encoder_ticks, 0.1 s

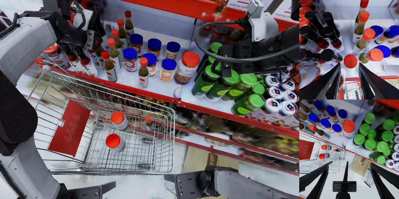R joints -12 78 97 -84 -7 -12, 277 -269 311, 45 2 -89, 2 -100 -1, 98. L joints -5 122 107 -34 13 14, 562 139 170, 62 -29 -73, -41 -91 1, 43. Camera 61 -9 583, 45 -11 -88, -12 -99 6
1915,2931,3153,1095,1974,1916,98,1988,3439,3267,1662,2197,2205,43

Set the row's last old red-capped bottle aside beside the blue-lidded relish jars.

1915,2931,3153,1095,1974,1916,98,1982,3455,3276,1689,2185,2200,43
